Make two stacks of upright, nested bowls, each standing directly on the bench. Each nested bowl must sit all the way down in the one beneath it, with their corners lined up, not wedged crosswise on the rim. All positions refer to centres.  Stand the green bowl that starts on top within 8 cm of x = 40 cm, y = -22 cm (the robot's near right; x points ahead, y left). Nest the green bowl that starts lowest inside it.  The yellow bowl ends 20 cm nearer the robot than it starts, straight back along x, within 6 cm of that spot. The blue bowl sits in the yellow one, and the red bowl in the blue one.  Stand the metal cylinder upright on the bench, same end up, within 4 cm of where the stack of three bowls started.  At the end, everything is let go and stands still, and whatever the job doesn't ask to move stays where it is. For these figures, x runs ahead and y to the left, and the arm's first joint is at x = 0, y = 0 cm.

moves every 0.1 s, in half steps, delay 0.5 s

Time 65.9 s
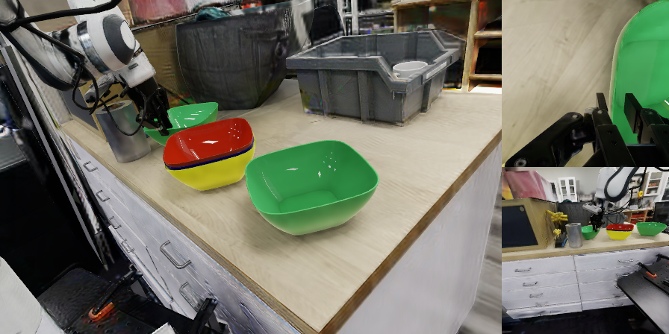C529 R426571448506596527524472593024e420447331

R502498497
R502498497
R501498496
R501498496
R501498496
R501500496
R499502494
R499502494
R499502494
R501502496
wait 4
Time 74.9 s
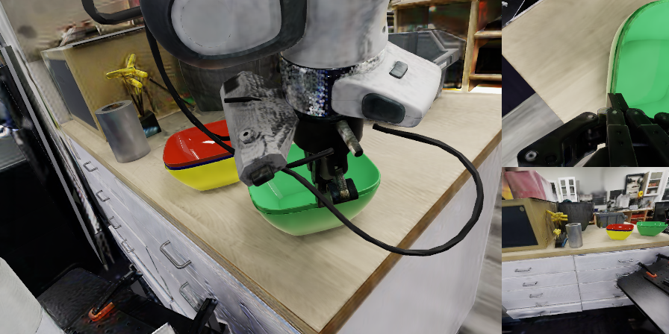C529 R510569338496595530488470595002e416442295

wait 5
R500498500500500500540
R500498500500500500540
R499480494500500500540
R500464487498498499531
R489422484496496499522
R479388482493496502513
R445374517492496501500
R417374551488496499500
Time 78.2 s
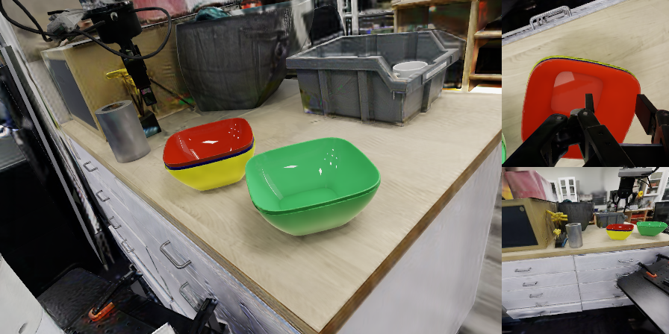C529 R434539412500599511463490592045e396444295

R380530648485500504500
R389528639485500504500
R412526614488502503500
R434522593489504502500
R463518560492506501500
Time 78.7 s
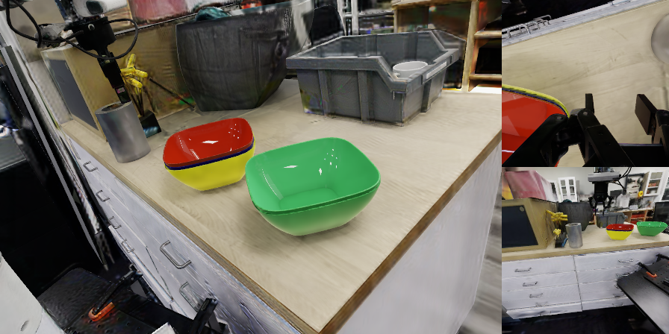C529 R412542434501600507458494590045e404443314

R481512536492506501500
R493508520493506500500
R497504510494506498500
R497504508494506498500
R496506505494506498500
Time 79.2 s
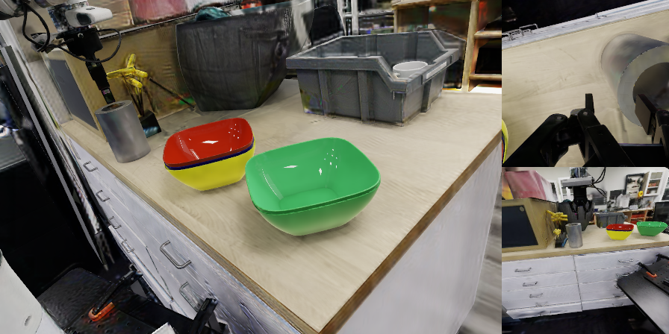C529 R394545454500600503455498589045e413448336

R494506505
R495506506
R496504505
hold
hold
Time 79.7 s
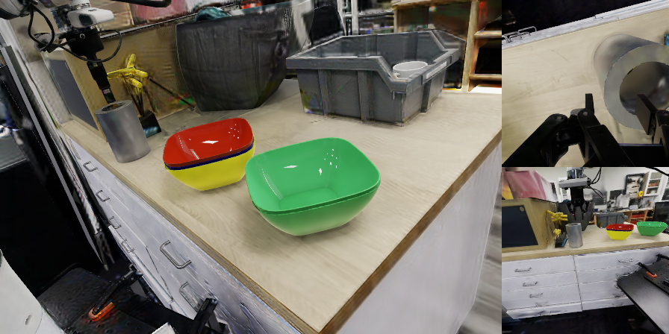C529 R394545456500600501456499590045e414450340

hold
R501498496
R501498496
R501498496
R501498496
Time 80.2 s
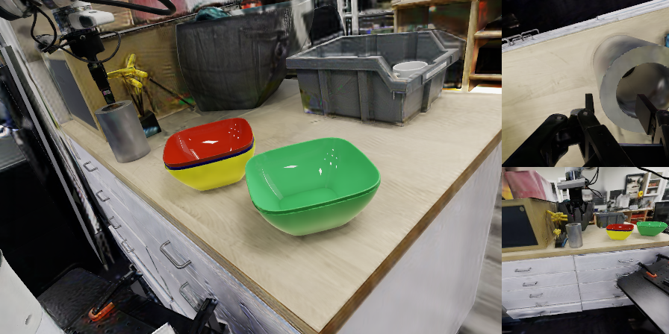C529 R393546457500600499458501591045e415451342

R501498496
R502500497
R502500497
R502500497
R502500497
R502500497
R502500497
R502500497
R502500497
R501502496
R502502497
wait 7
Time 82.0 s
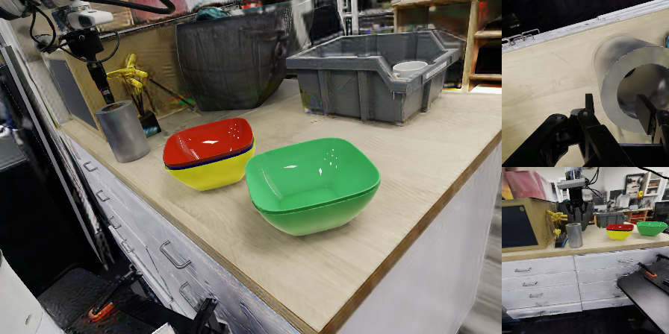C529 R393546457500600499458501591045e415451342

R497506500
R498512499
R497514498
R497516500
R496518502
R498518503
R496520505
R496520505
R497520508
R497520508
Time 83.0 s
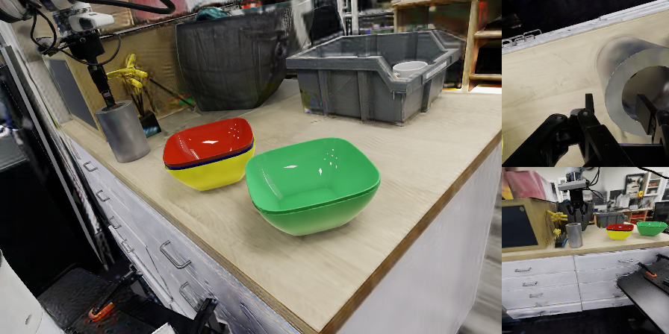C529 R393548456500600498458501591045e415451342

R496522509
R496522509
R497524510
R496526512
R495526514
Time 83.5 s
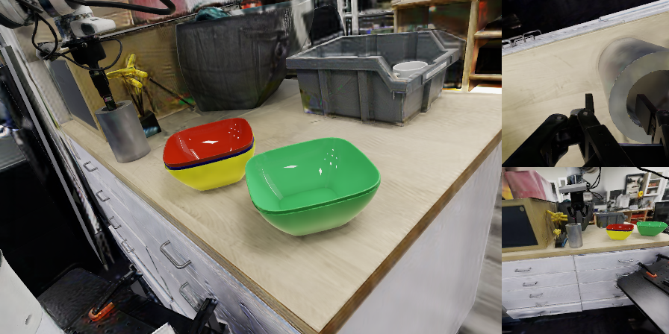C529 R393551455500600499457501591045e415451342

R495528514
R492528514
R492526514
R492528514
R492528514
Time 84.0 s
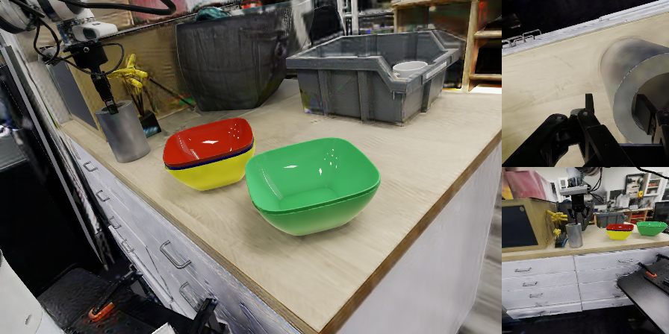C529 R393553454500600499457501590045e415451342

R494526515
R492528514
R492528514
R492528514
R492522514
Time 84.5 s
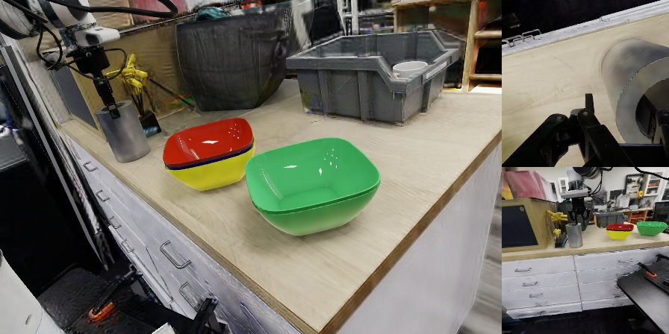C529 R393557454500600499457501590045e415452343

R492518514
R491512516
R491510516
R492510514
R492510514
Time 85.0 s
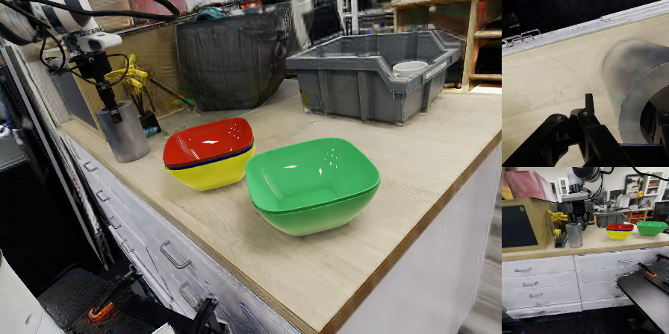C529 R394560454500600499457501590045e416452344

R493510512
R494508511
R497504510
R498498509
R500496507
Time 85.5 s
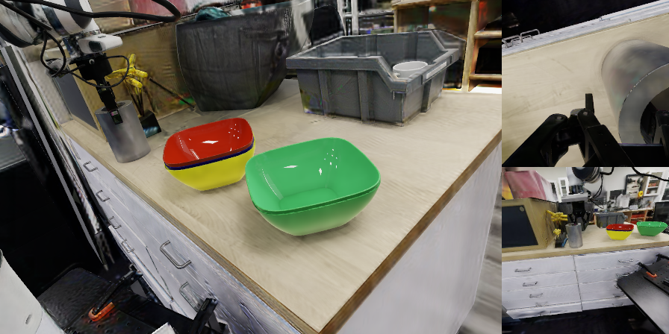C529 R393560455500600499457501590045e416453344

R500494503
R500496500
hold
hold
R501500496
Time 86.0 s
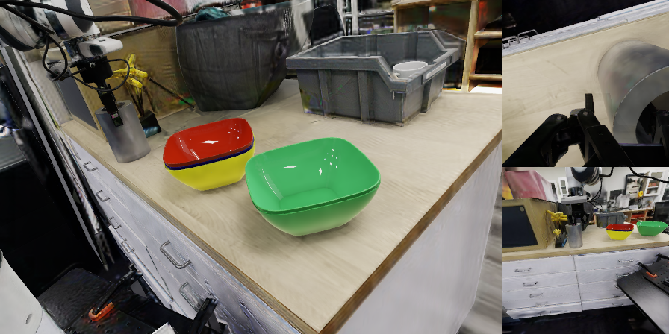C529 R392562456500600500458500591045e416453345

R501500496
R501500496
R501500496
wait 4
R500498500500498500460
R500498500500498500460
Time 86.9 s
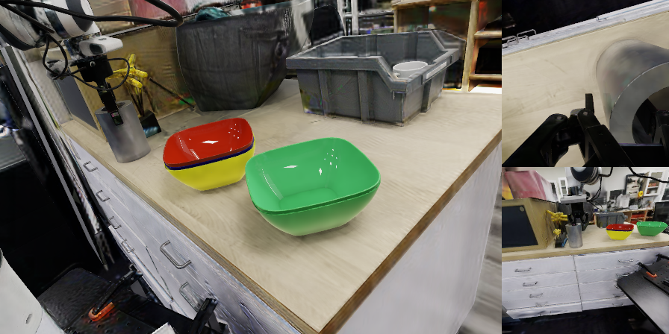C529 R392561456500600500458500591045e416454346

R500498500500498500460
R500498500500498500468
R501492498500498500477
R501484498500498500479
R501478498500498500479
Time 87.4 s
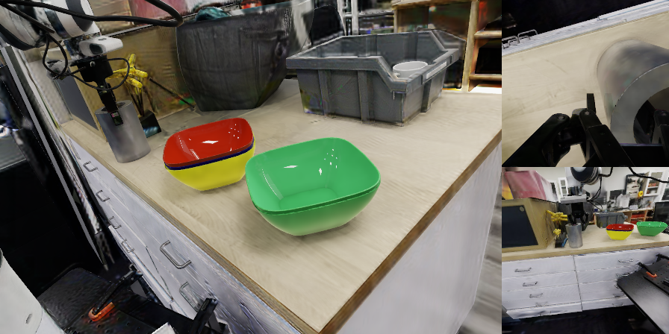C529 R392561456500600499458500591033e416454346

R501470498500498500479
R501470498
R501470498
R501470498
R501470498
R500472500
R499474502
R498476503
R498476506
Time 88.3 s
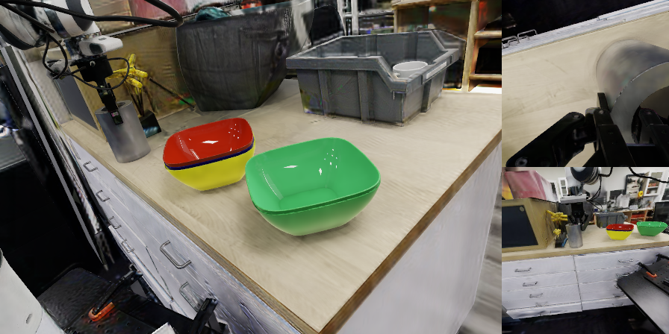C529 R393561456500600499458501591022e416454346

R497476508
R498478509507502500490
R500478510507502500490
R500480510506502499490
R500486510
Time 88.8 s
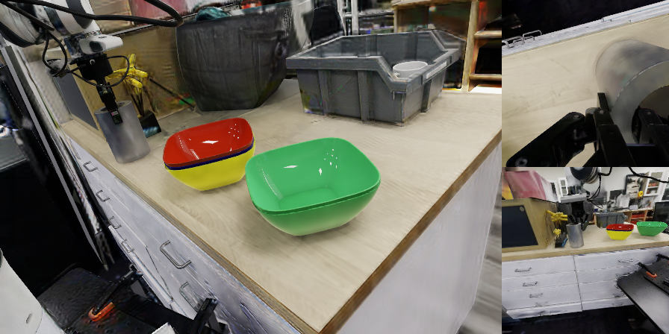C529 R393560455500600497457503590022e416454346

R500492507
R500498507
R499504504
R499506504
R499506504
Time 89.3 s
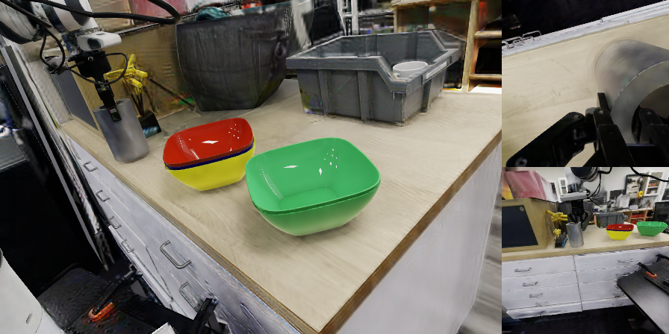C529 R393558455500600498457502590022e415453345

R499498504
R499490504
R499482504
R499474504
R500476503
R500478500
R501484496
R501488496
R502492494
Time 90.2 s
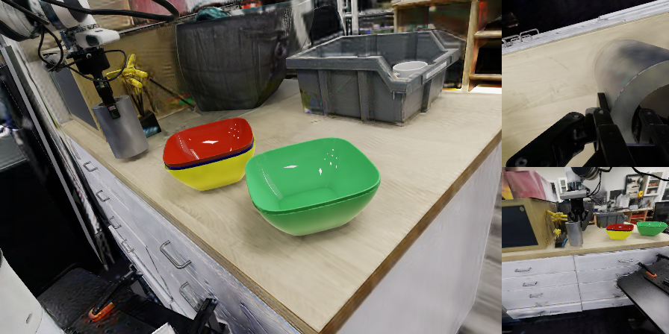C529 R393556456500600499457500590022e415452344

R502492494
R502492494
R502492497
R501494498
hold
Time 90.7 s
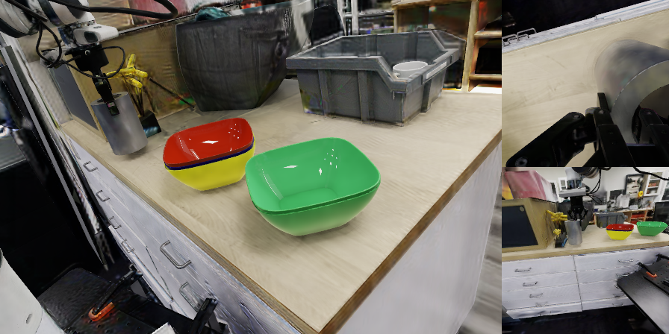C529 R392554457500600501457499590022e415452343

hold
hold
hold
hold
R513502502
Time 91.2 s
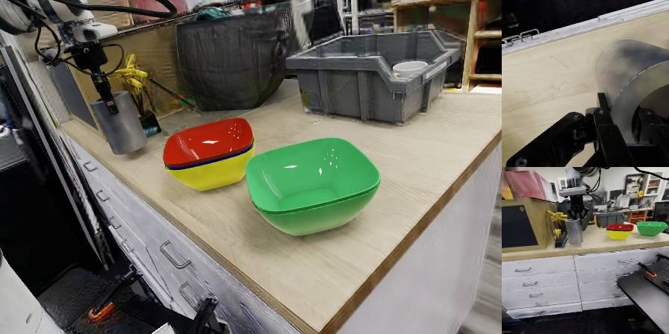C529 R393553456500600499457501591022e415452343

R528502503
R558502506
R581502508
R609502511
R626502512
R635502513
R635502513
R628504516
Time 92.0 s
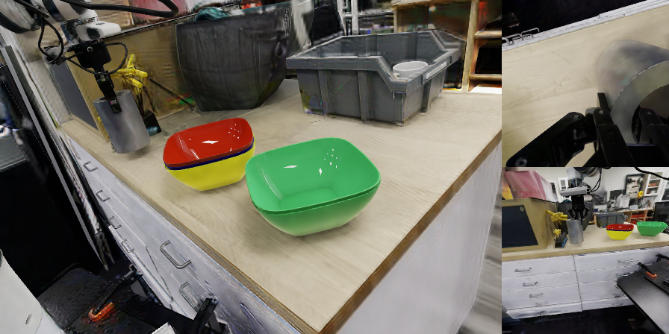C529 R398553456500600499458501591022e416452343

R622506516
R594526518
R568546519500494503490
R532556517500494503490
R510558517500494503490
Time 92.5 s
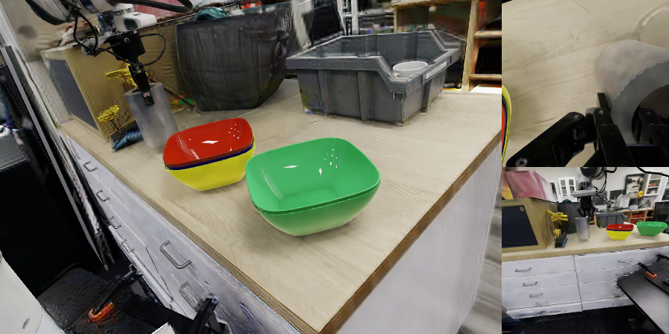C529 R420553458501600499459501591022e421452342

R497552518
R494544518
R496532515
R498522513504496498490
R499518512502496497490
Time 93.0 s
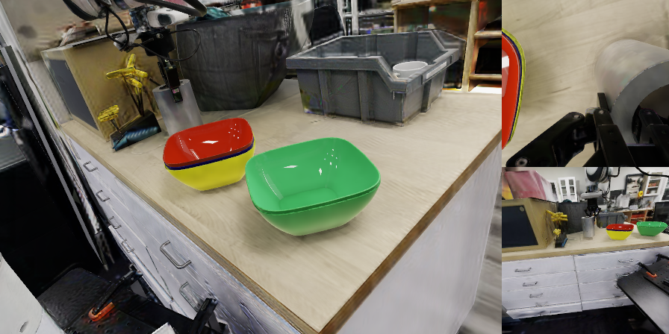C529 R437557458500600499459501591022e425454344

R499516512502496497490
R499516512502496497490
R499516512
R500516510
R502514507
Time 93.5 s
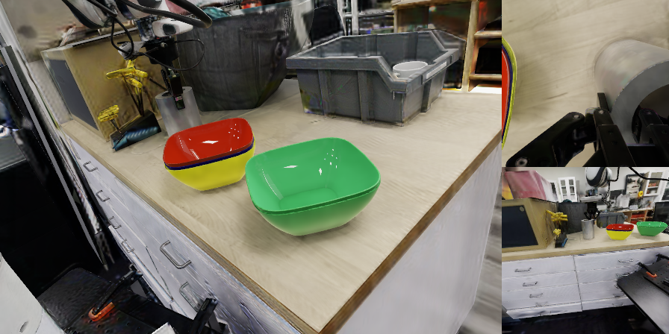C529 R437560459499600499459501591022e427455346

R503512502
R503510500
R501510498
R501510498
R501510498
R501510498499500502529
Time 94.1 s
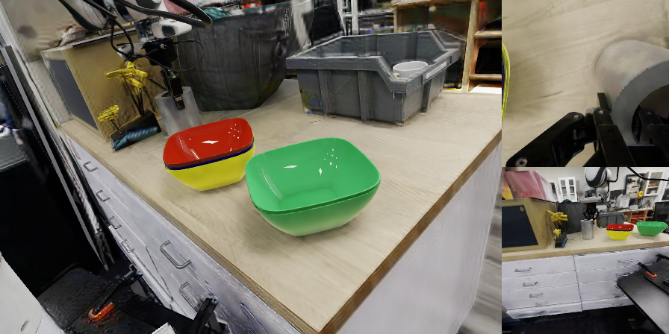C529 R436561460500600500458500591022e426456346

R500510497499500502529
R500510497499500502529
R497516488496498502520
R492518477492498501511
R492508474490500503500
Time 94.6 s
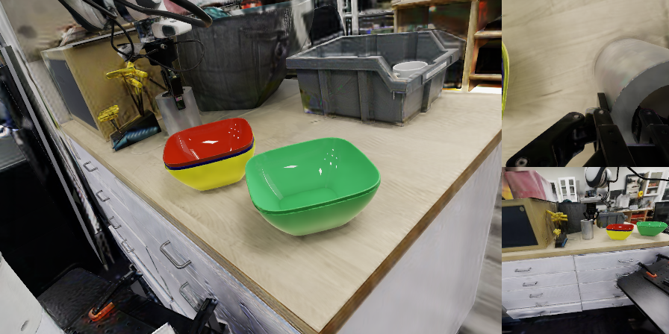C529 R437561460500600500457500591022e426456346

R494478475490500503500
R494448475492500501500
R494422478493500502500
R490410477493500502500
R487424478494500505500
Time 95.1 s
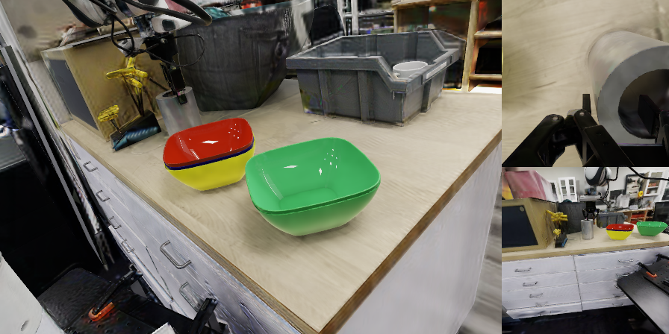C529 R438558463501600503457497590050e426455346

R488446479494500505500
R488478479492500507500
R490500480491500506500
R489512482491500506500
R490516483491500506500
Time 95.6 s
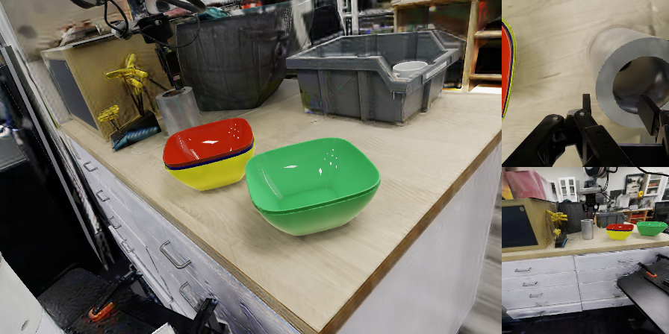C529 R438546463502600503457498590050e424454343

R489516484492500507500
R491516486492500507500
R493514490494500505500
R496512495
R498508499
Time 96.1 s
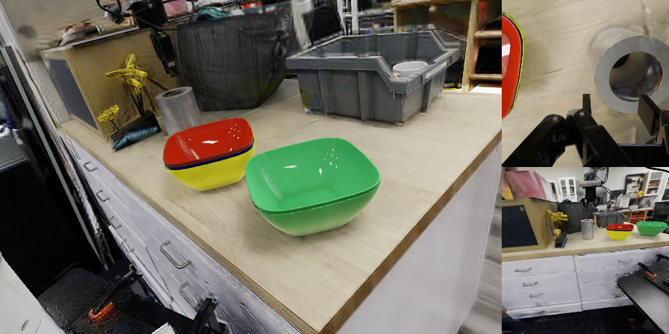C529 R438539462502600503457498590050e423452341

R499504502
hold
hold
hold
hold
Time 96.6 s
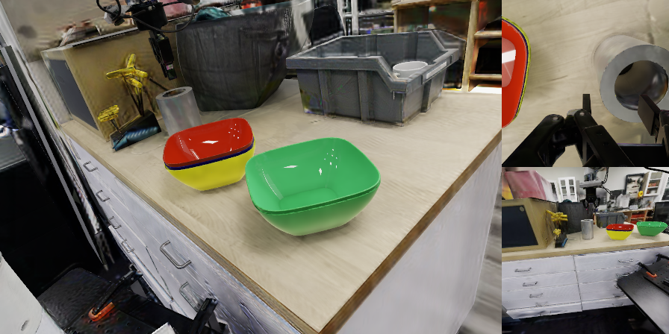C529 R437541460500600499457501590050e423452342

hold
hold
hold
hold
hold
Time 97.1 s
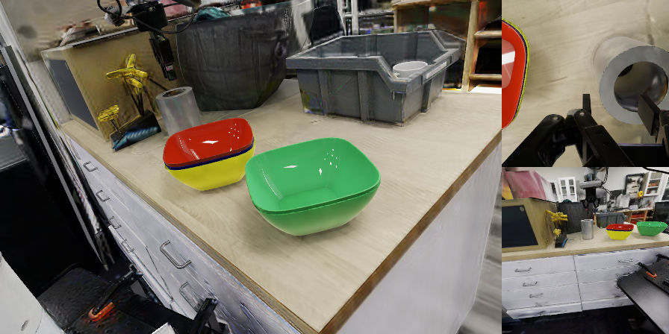C529 R437541460500600499457500590050e423453342

hold
hold
hold
hold
hold
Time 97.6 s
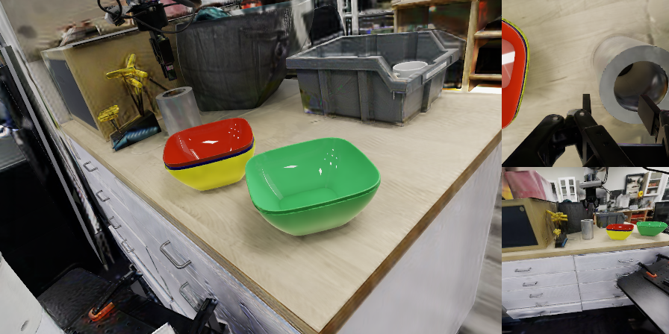C529 R437541460500600499457500590050e424453342

hold
hold
hold
hold
hold
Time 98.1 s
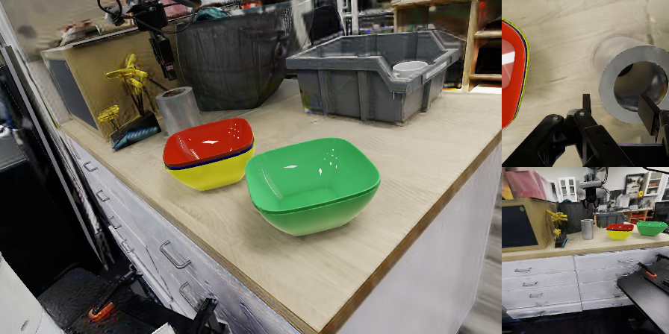C529 R437541460500600499457500590050e424453342

done
